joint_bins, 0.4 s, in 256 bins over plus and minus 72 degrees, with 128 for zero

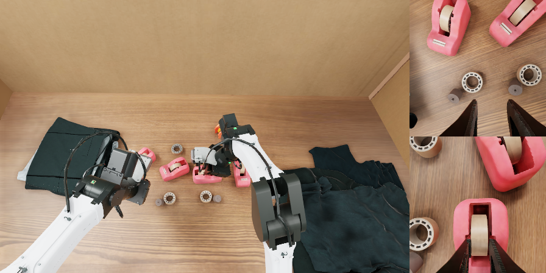R joints 14 127 98 -58 -30 -78, 403 -69 59, -8 49 -87, 100 5 -6, 20. L joints -20 86 61 -43 0 0, 324 138 129, 37 -12 -92, -32 -95 -1, 29. Camera 68 -48 889, 49 -1 -87, 0 -100 2

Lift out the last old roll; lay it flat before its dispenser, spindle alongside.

128 125 134 124 128 128 83 128 128 128 128 128 128 83
